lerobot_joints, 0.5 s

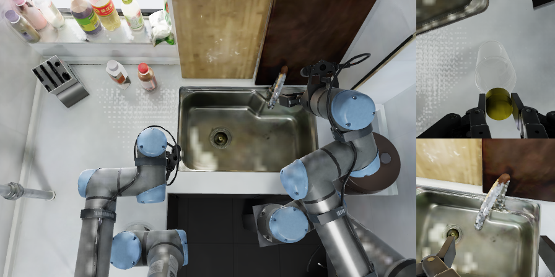R joints -72 -54 -111 -76 82 15, 376 -332 422, 49 0 -87, 1 -100 0, 88. L joints -97 -63 -128 -73 103 109, 305 170 213, 11 22 -97, -90 44 0, 30. Camera 66 -12 1256, 25 -4 -97, -15 -99 0
{"right_j1.pos": -71.8, "right_j2.pos": -53.8, "right_j3.pos": -111.3, "right_j4.pos": -76.5, "right_j5.pos": 81.7, "right_j6.pos": 14.8, "right_grip.pos": 100, "left_j1.pos": -96.7, "left_j2.pos": -63.5, "left_j3.pos": -128.3, "left_j4.pos": -73.3, "left_j5.pos": 102.9, "left_j6.pos": 109.2, "left_grip.pos": 34}

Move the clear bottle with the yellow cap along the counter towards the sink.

{"right_j1.pos": -71.8, "right_j2.pos": -53.8, "right_j3.pos": -111.3, "right_j4.pos": -76.5, "right_j5.pos": 81.7, "right_j6.pos": 14.8, "right_grip.pos": 100, "left_j1.pos": -96.2, "left_j2.pos": -63.7, "left_j3.pos": -129.1, "left_j4.pos": -72.4, "left_j5.pos": 102.4, "left_j6.pos": 109.6, "left_grip.pos": 61}
